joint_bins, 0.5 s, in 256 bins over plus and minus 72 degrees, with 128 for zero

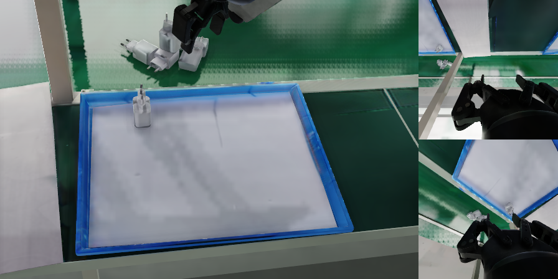R joints 7 -3 24 -141 -2 152 -7, 462 -113 196, 22 10 -97, -61 79 -6, 66. L joints 1 -64 7 -161 3 127 5, 352 435 404, 50 0 -87, 1 100 0, 88. Camera -241 30 706, 67 -17 -72, -16 -98 8

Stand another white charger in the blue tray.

133 156 128 157 72 107 221 173 128 128 128 128 128 128 128 255
